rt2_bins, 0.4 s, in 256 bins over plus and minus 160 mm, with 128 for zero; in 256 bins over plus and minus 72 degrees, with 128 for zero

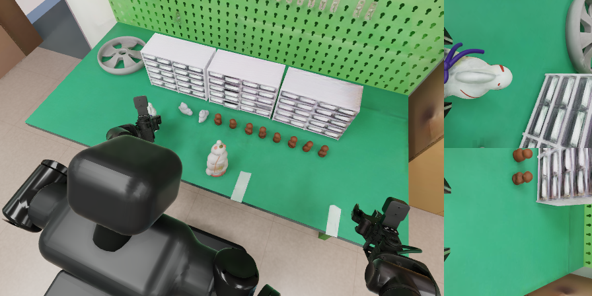R 395 -562 194, 76 2 -64, 3 -100 0, 53. L 507 358 89, 64 43 -64, 56 -83 1, 56. Camera -16 -218 1040, 46 20 -87, 39 -92 0

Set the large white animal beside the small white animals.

0 128 128 128 128 128 128 127 191 140 126 128 127 107 220
